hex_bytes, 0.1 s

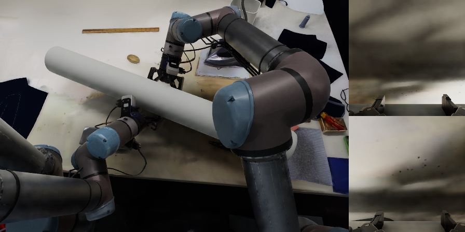R -88 701 424, -30 68 -67, 91 0 -41, 87. L -126 697 344, 30 70 65, -91 0 42, 87. Camera 773, -4 90 42, 100 5 0

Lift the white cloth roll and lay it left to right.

7DA7D18267857FA79000181F7FA7DE7847FD78B002
